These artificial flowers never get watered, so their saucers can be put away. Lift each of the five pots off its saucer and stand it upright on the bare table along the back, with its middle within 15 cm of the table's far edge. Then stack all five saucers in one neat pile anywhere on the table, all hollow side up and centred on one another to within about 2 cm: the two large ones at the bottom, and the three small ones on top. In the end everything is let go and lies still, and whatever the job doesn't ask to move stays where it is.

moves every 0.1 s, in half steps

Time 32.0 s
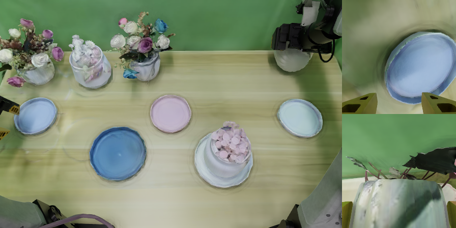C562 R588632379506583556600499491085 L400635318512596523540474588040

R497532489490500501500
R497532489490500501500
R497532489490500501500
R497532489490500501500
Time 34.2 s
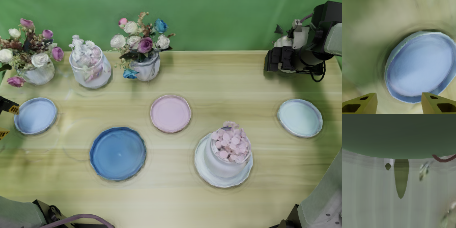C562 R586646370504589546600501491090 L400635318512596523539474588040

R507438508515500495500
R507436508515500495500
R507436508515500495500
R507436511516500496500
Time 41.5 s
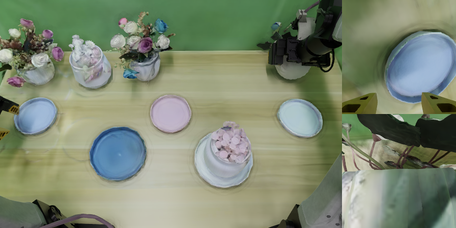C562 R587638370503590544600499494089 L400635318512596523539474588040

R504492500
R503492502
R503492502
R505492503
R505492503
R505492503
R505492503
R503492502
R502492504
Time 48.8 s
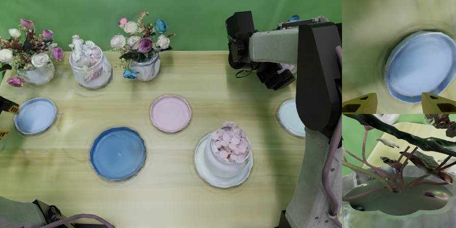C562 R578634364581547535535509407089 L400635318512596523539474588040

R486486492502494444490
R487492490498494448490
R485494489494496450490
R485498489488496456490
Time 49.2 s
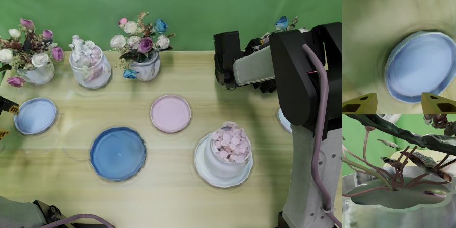C562 R576633365590519539537513408089 L400635318512596523539474588040

R484502491480496458490
R488504493472494472490
R490504494461492480490
R491504495466490487490
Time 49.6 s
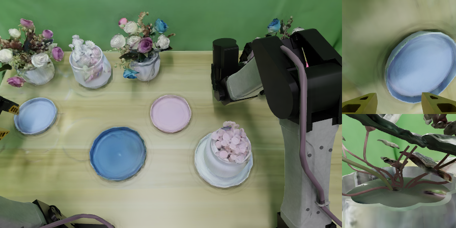C562 R576633364592508537537508407089 L400635318512596523539474588040

R492504498474492492490
R492504498478492494490
R491502499484492495490
R491502499484492495490
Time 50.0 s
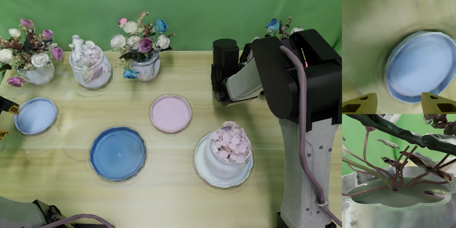C562 R576633364592507537537504407089 L400635318512596523539474588040

R491504499483492497490
R494502499488494497490
R496500500493494500490
R497500501493494500490
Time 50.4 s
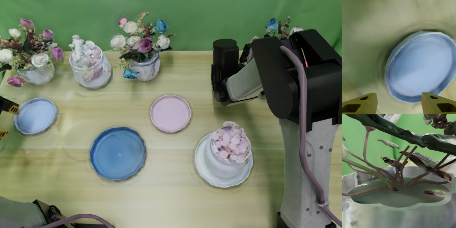C562 R576633364592507537537501407089 L400635318512596523539474588040

R496500502495494501490
R496500502496494500490
R494500503496494500490
R494500503493494500490
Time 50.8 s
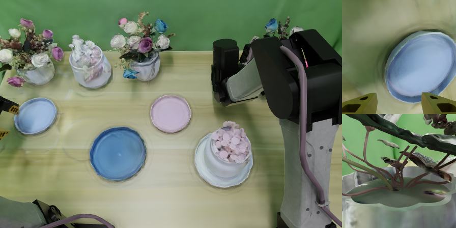C562 R576633364592507537538500407089 L400635318512596523539474588040

R495500504495496501490
R496500502
R496502502
R496502502
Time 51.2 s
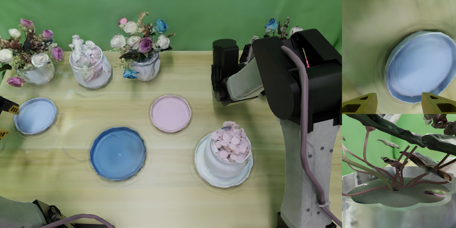C562 R576633363592508537538498407089 L400635318512596523539474588040

R495508504500496500507
R495514501501496498500
R489518498
R483518497493496496500
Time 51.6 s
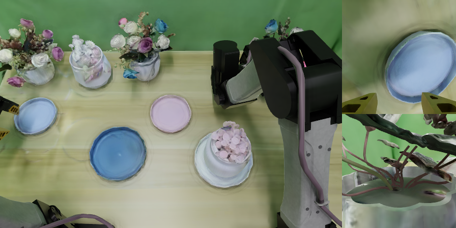C562 R576633363593506537537501407089 L400635318512596523539474588040

R475520495492496498500
R467522493492496498500
R464522491496496500500
R471520490
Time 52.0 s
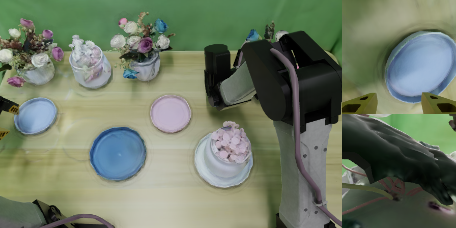C562 R571634361593505536536496407089 L400635318512596523539474588040

R483514497504496505500
R483512502502494504500
R482508511500492504500
R484506516496492502500
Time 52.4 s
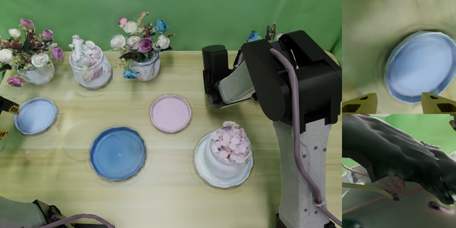C562 R571635360594504534535499406089 L400635318512596523539474588040

R485506522496492502500
R486504529495490504500
R486504529495490504500
R485504526498490503500
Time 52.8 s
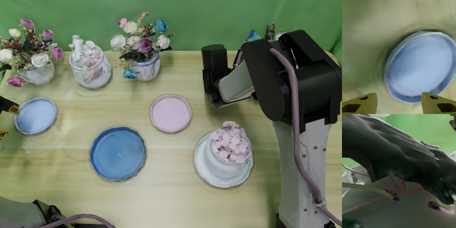C562 R571634360594504534534497406089 L400635318512596523539474588040

R485506526500490504500
R486506524499490506500
R486506524499490506500
R486506524502490508500
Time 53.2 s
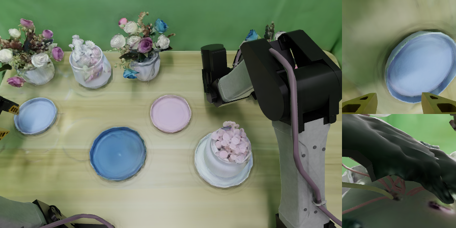C562 R571634361594504533533495406089 L400635318512596523539474588040

R486506524502488508500
R486506524504488509500
R486508524502488508500
R487506523502488508500
R487506523502488508500
R487506523502488508500
R489506524502488508500
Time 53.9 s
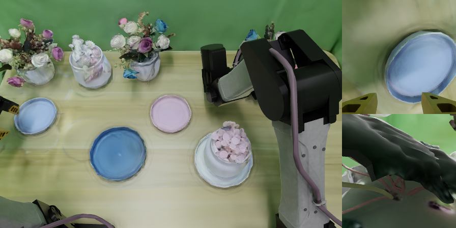C562 R571634361594504533533495406089 L400635318512596523539474588040

R487506523502488508500
R487506523500488507500
R488506521503490506500
R488506521502490508500
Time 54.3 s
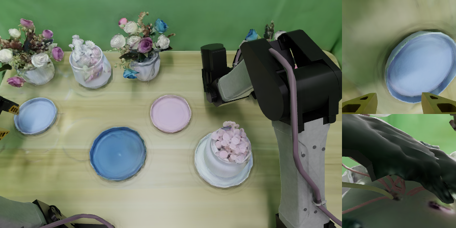C562 R571634361594504534534495406089 L400635318512596523539474588040

R489506519501490505500
R489506519503490506500
R491508516501490505500
R491506511500492504500
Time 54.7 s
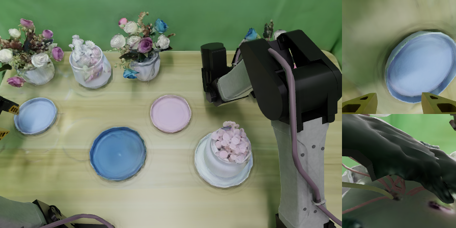C562 R570634362594504535535497406089 L400635318512596523539474588040

R491506511500492504500
R492506509500492504500
R492506509500492504500
R492506509500492504500
R492506509500492504500
R492506509500492504500
R492506509500492504500
R492506509500492504500
R492506509500492504500
R492506509500492504500
R497502505500496504514
R500498500500498504505
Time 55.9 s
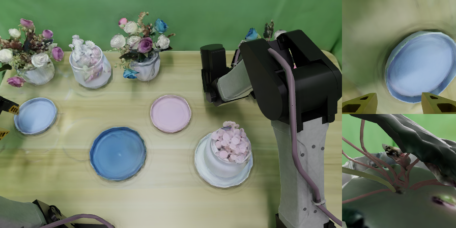C562 R570637362592507537538490408092 L400635318512596523539474588040

R500488500509502505500
R503466499523508504500
R503460502520508502500
R503460502516508500500
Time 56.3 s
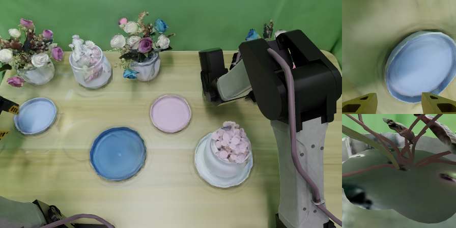C562 R570640362592510538539491408093 L400635318512596523539474588040

R503458502517508498500
R503456502515508497500
R503460502513506498500
R504462498511508497500
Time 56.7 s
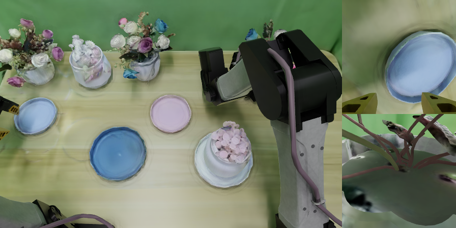C562 R570639363592510539540492409093 L400635318512596523539474588040

R504464498511508497500
R503464499513508498500
R503472499510506499500
R502484501507504500500
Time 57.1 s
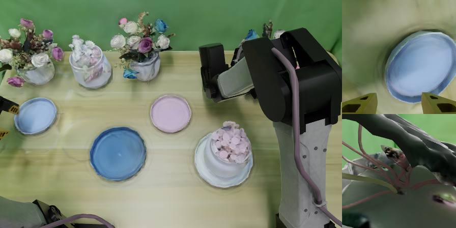C562 R570635363593508537537495407093 L400635318512596523539474588040

R503494499
hold
hold
hold
R496502500
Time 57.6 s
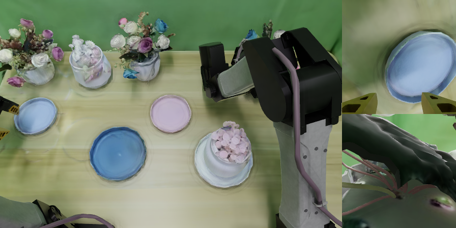C562 R570635362593507536536496407093 L400635318512596523539474588040

R494502499499498502500
R490500497501496503500
R485496498503494506500
R481496496501494505500
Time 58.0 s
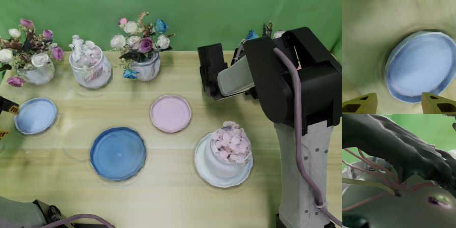C562 R570635361593508536537493407093 L400635318512596523539474588040

R478498499504492509500
R470498499505490512500
R463498497503488515500
R449492492502484524500
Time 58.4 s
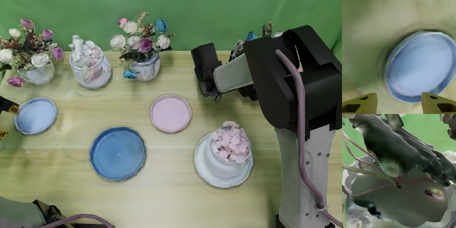C562 R566634359591511539540487409093 L400635318512596523539474588040

R437486489503482534500
R427472486503480548500
R421466485499480557500
R418448471487474566500
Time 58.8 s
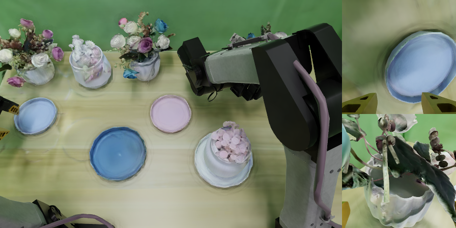C562 R556626354583530546551488415093 L400635318512596523539474588040

R413436459477466572500
R416420445464454570482
R419418437457444563482
R422434423449432552492
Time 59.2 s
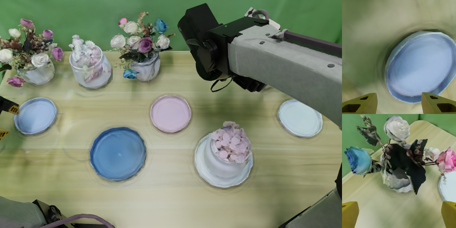C562 R547608344559560554569497428076 L400635318512596523539474588040

R422450416445422542500
R425472401443414534500
R427484395445410528500
R431506379446408522500
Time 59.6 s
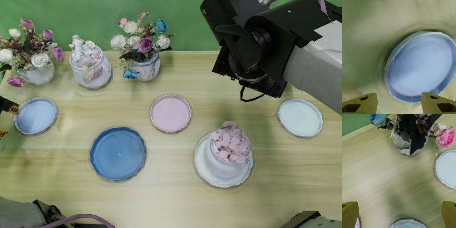C562 R540599327527581552591496458076 L400635318512596523539474588040

R435522368448406518500
R445550360452412511500
R455572354453418505500
R462572379460432502500
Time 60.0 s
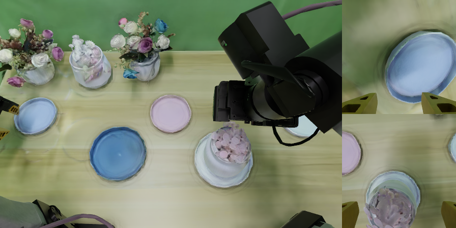C562 R535601305504591541600497497076 L400635318512596523539474588040

R470562404467446502500
R476546442477464500500
R483536465481478501500
R489528480486486501500
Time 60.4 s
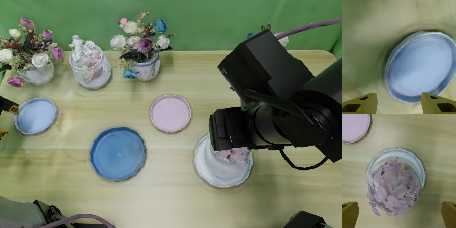C562 R533605298498594535599498512076 L400635318512596523539474588040

R491528483487488499500
R491528483487490499500
R492528486487492499500
R493522489489492498500
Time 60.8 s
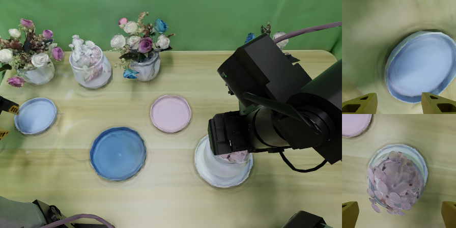C562 R532606296497595532599499514076 L400635318512596523539474588040

R492514493494494499500
R495510497
R498506499
hold
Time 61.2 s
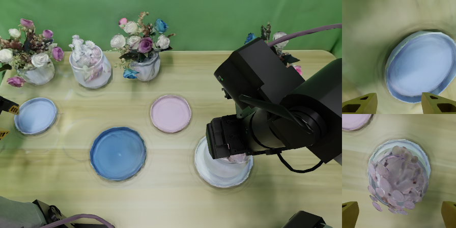C562 R532608295497596529599498517076 L400635318512596523539474588040

hold
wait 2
R496514507
R496530511
R497548512
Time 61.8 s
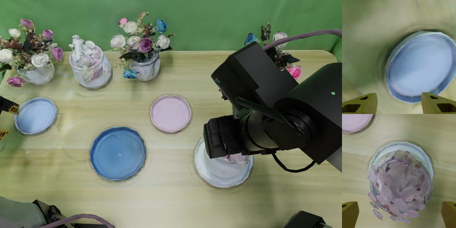C562 R531611296496595530599499517076 L400635318512596523539474588040

R499556513
R503546511
R505534507
R506516506
